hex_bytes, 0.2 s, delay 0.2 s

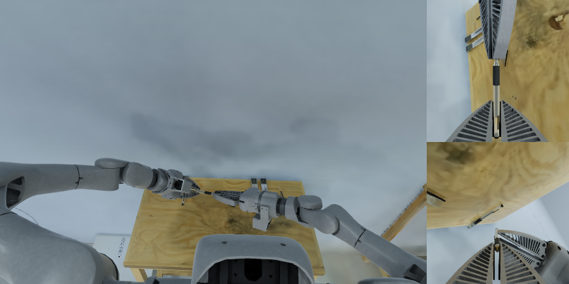R 27 836 584, -84 35 42, -54 -40 -75, 7. L -53 858 618, 55 75 36, -19 54 -82, 9. Camera 946, 1 69 72, 100 -2 0

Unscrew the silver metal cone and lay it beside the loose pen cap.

81580180A7FF8107F5FFF800800800800800800FFF
